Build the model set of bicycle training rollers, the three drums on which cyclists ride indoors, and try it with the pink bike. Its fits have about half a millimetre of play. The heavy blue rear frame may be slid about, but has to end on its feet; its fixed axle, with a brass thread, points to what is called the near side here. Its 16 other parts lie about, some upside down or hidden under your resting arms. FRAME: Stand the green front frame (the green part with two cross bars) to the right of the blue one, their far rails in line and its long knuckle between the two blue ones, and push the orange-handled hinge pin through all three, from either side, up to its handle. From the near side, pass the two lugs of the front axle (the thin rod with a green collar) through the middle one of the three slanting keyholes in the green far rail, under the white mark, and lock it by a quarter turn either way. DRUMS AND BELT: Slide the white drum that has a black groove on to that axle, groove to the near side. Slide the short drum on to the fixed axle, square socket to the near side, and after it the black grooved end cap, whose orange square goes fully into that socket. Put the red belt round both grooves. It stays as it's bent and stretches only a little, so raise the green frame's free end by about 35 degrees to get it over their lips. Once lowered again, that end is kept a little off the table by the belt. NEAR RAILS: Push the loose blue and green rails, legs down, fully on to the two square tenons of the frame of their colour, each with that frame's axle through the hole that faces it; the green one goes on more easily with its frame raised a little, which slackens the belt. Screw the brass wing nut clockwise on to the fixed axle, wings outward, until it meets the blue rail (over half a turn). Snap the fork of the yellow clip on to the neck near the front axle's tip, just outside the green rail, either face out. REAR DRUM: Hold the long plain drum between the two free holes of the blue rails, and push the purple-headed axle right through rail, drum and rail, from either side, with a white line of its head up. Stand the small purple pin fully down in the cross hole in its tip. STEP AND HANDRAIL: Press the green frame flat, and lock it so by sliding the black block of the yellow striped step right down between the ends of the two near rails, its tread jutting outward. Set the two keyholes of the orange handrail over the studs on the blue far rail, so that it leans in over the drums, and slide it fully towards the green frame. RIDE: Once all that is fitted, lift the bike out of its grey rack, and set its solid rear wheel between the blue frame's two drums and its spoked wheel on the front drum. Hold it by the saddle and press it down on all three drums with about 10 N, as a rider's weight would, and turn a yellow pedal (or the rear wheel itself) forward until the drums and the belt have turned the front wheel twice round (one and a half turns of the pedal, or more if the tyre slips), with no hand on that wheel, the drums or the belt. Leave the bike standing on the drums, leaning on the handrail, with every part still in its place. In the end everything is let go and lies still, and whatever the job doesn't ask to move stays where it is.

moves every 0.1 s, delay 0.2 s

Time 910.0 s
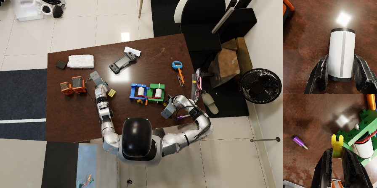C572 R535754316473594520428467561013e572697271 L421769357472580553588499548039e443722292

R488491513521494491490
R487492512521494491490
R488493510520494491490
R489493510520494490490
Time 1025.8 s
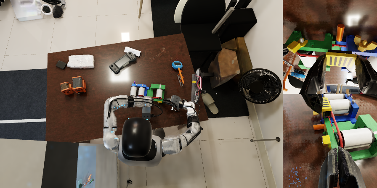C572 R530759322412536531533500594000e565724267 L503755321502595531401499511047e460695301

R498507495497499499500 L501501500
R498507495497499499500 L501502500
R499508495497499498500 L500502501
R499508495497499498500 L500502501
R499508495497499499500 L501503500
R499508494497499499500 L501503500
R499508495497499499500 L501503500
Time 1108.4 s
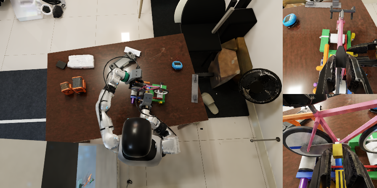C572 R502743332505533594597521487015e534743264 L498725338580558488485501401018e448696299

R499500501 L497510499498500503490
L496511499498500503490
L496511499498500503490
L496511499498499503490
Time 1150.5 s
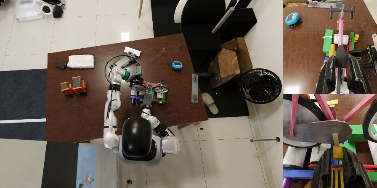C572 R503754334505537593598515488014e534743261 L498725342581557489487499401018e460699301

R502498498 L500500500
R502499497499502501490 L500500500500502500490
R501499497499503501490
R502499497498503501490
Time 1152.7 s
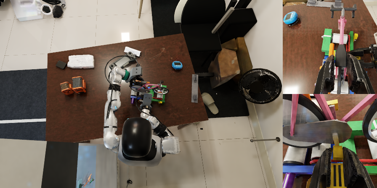C572 R503754332507541591598516486021e533744260 L498727341581558488487497401028e460699301

R503499500 L501492501
R503498501 L501491501
R503498501 L501491501
R503498501 L501491501
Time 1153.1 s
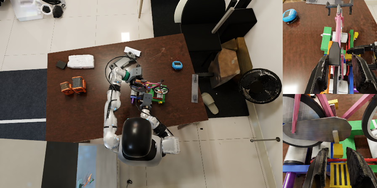C572 R503754332507541591598516485028e533744260 L498728341580558488487496401038e459699301

R503498501 L502491501e504497500
R502498501 L502491501e507498500
R503498501 L503489501502501497500e510498500
R503499501 L503488502503501497500e511499500
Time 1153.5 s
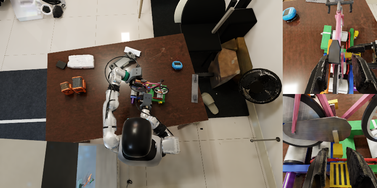C572 R503754332507542591598515485028e533744260 L497729341580559488488496401038e458699301

R503498501 L502487503503500497500e510498500
R503499501 L502487503503500498500e509498500
R503499501 L503487502503501498500e509498500
R503499501 L503487503503501498500e509498500
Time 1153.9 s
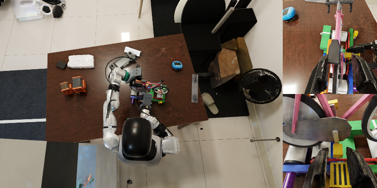C572 R503754332507542591598515485028e533744260 L497729341580559487487496401038e458699301

R503499501 L502487503503500497500e508498500
R503499501 L502487503504500497500
R503499501 L502488502503500498500
R502499501 L502489502503501498500e505497500
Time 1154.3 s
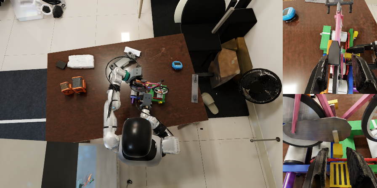C572 R503754332508542591598515485028e533744260 L497729341580559487487496401038e459699301

L503488502503501498500e509499500
L502488503503500497500e509499500
L501489503503500498500e506498500
L502488502503500498500e506498500
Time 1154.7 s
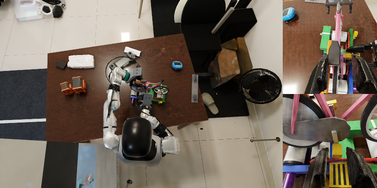C572 R503754332508541591598515485028e533744260 L498729341580559487487496401038e458699301

L502488502503500498500e506498500
L503488502503501497500e508499500
L503488502503501497500e511501500
L502488503503500497500e510500500
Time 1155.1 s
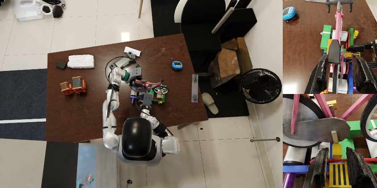C572 R503754332508541591598515485028e533744260 L497729341579559487487496401038e457699301

L501489503503500498500e508499500
L502489502503500498500e508500500
L502488502503500498500e509500500
L503488502503501497500e510500500
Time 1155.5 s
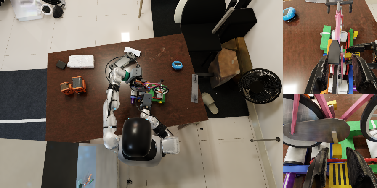C572 R503753332508541591598515485028e533744260 L497729341580559488488496401038e458699301

L503488502503501498500e513502501
L502487503503500497500e512501501
L501488503503500497500e509500500
L502488503503500497500e511501500
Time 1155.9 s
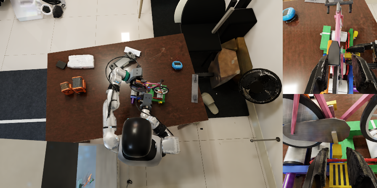C572 R503753332508541591598515485028e533744260 L497729341580559487487496401038e457699301

L502488503503500498500e511501500
L502488503503500498500e511500500
L502487503503500498500e511500500
L502487503503500498520
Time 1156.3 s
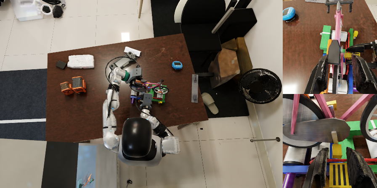C572 R503753332508541591598515485028e533744260 L497729341580559487487496401038e457699301

L503487503503500497520
L503487503503501497511
L503487503503501497500
L501487504503500498500
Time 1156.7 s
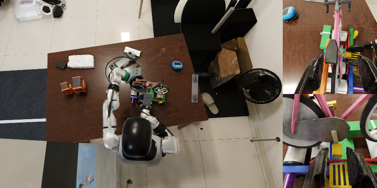C572 R503753332508541591598515484028e533744260 L498729341580559487487495401057e458699301

L500488504503499498500e496494500
L501489503503500498500e495494500
L501489503503500497500e495494500
L501489503503500497500e495493500
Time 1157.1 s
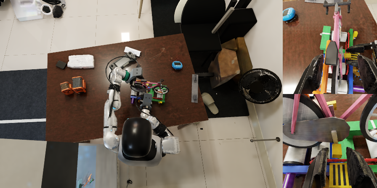C572 R503753332508541591598515484028e533744260 L498728341580559487487496401057e459699301

R500499499 L499486503503500498500e496493500
R500497497 L496484504503500498500e497493500
R499496495 L494481504503500498500
R499497494 L493480505504499498500
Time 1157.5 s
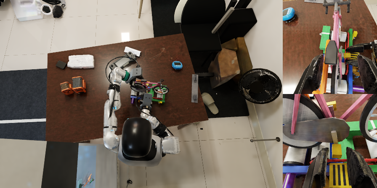C572 R503753332508541591597516484028e533744260 L497728341580559486486495401057e459699301

R498497491 L491478505503499498500
R498497490 L491478504503500498500
R498496489 L489477500503500497500
R498495488 L488477497503500497500
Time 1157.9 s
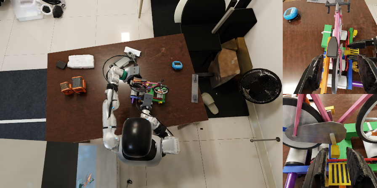C572 R504751331509540591597516483028e533744260 L494725342580559488488496401057e456697300

R498494487500498500500 L489480488503501497500
R498494487 L492484480503502498500
R498497491 L500490482502503499500
R499497492501498500500 L503491482502504499500
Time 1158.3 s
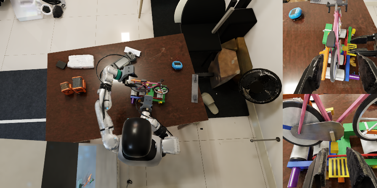C572 R504747327508539592597516484028e533744258 L486720339581558491491497400057e446690298

R500498491 L499490486503502498500e481494488
R499496491501498501500 L497488485504501498500e479494486
R499498493 L503487491504502497500
R499499494501499500500 L504486492504503497500
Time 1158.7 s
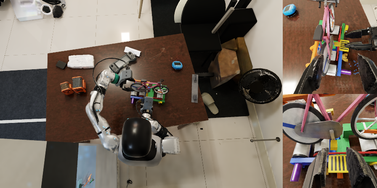C572 R504746325507538592598517486028e534744257 L484721334580559490490496401057e439687294

R500500494 L503485495504502497500
R501499495 L501486494504502497500
R501499495501499500500 L502486494505501497500
R500499495 L501486494505501498500
